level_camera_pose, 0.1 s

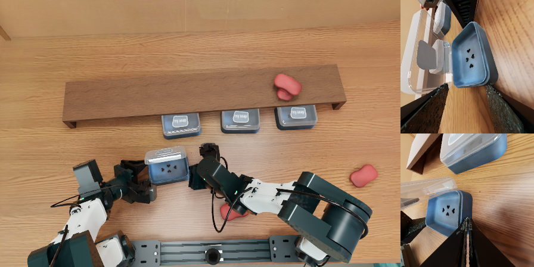R -31 881 214, -58 69 43, 81 56 19, 0. L -168 863 201, 59 60 55, -1 68 -73, 61. Camera 903, -1 94 35, 100 1 0
R492720303442569543581556519000 L458716300559560555499568427061

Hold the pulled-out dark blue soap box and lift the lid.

R490722301440570538579557521000 L460716302560565547495562421080
